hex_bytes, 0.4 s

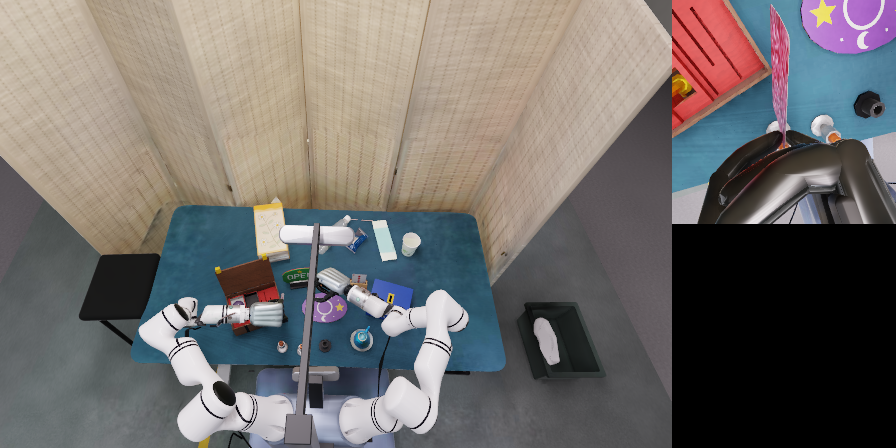R -60 1196 511, -77 45 -45, -59 -24 77, 24, tips -22 103 112, -42 123 137, -43 79 93, -54 79 74, -68 84 61. L -176 1259 465, 20 98 5, 96 -19 -19, 1, tips 25 101 108, 52 106 129, 49 78 87, 63 78 74, 72 83 55. Camera 1402, 2 83 56, 100 -2 0

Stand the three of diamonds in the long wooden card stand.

92974F8C7A6B9AE7F1B2280080080080080080080080080080080080080080080070795D7937C8985B04FFF800800800800800800800800800800800800800800800
